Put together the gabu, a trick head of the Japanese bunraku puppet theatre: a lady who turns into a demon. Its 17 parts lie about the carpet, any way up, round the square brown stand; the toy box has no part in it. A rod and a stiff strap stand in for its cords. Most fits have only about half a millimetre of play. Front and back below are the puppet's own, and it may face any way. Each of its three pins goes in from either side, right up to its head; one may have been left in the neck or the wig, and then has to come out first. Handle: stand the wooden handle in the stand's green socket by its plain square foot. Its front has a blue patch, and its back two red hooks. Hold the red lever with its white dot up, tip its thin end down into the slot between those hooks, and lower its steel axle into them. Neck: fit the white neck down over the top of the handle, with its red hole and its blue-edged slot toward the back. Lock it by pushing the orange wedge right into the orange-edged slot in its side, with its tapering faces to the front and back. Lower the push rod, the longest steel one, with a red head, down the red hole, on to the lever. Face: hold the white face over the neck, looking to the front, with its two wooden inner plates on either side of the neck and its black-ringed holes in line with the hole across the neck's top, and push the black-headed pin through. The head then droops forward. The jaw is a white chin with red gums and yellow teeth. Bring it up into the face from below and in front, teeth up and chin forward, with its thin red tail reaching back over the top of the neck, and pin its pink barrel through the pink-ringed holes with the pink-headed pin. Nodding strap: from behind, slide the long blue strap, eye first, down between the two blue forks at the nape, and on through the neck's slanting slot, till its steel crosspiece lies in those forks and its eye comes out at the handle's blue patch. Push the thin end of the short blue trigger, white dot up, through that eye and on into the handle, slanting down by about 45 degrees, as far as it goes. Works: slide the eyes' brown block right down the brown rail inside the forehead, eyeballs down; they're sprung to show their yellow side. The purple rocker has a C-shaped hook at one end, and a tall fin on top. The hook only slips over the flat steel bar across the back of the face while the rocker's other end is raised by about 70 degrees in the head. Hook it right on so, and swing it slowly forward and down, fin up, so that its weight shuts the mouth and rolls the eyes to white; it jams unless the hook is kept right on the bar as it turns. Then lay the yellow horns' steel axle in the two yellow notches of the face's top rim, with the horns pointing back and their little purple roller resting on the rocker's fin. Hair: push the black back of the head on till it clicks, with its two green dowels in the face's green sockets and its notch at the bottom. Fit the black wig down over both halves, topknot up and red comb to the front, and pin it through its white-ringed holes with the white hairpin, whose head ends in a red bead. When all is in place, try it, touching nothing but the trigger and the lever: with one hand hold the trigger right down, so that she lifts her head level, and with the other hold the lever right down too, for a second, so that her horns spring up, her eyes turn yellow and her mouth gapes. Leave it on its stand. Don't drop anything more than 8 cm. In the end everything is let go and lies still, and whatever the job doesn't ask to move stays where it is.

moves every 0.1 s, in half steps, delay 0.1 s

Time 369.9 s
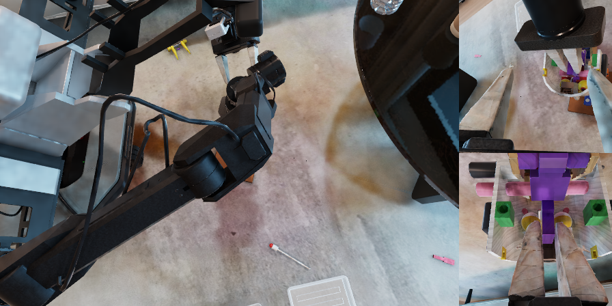C570 R510688341505598518403500525010 L508662356521537410411547499069

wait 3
R500500500
R500500500500500500514
R500500500500500500506
hold
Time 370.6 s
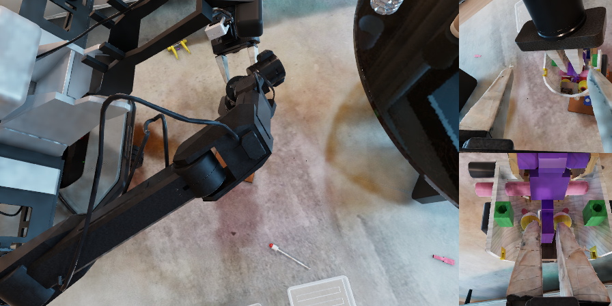C570 R509688342505598518403500525015 L508662356521537410411547499069

hold
R504496498
R504496498
hold
R500484496
R498468492
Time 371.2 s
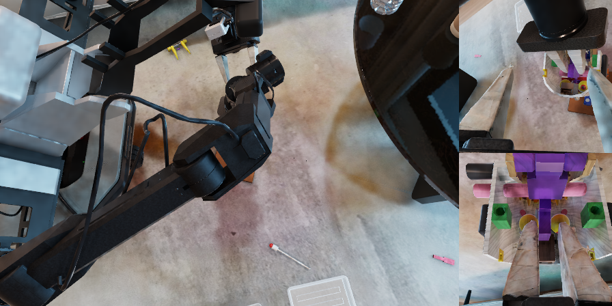C570 R509688341505598517403500525016 L508662356521537410411547499069

R500454492
R500450492
R498470494
R498488498
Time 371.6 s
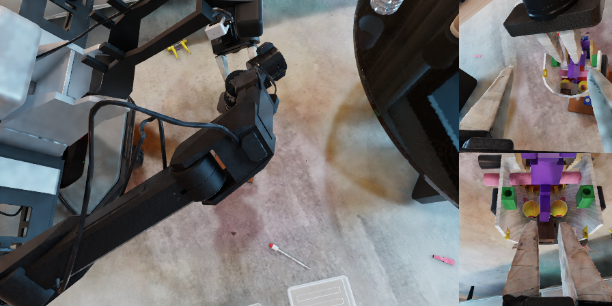C570 R509680340505598518403500526016 L508662356521537410411547499069

hold
hold
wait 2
L496514508506496504500
L494526518512492510500
